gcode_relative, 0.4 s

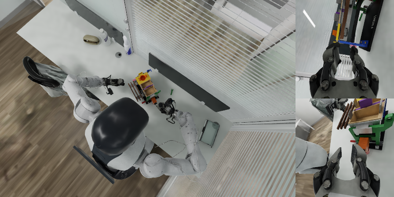R 347 -51 192, -14 94 -32, 88 -3 -48, 25. L 316 331 128, 55 -83 6, -13 -15 -98, 24. Camera 139 -96 1312, 17 13 -98, 63 -77 1

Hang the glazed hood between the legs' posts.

T1 G91 G1 X19.3 Y-85.4 Z-37.2 A8.2 B-13.8 C-19.1 S25.6
T2 G91 G1 X0.0 Y0.0 Z0.0 A0.0 B0.0 C0.0 S23.7
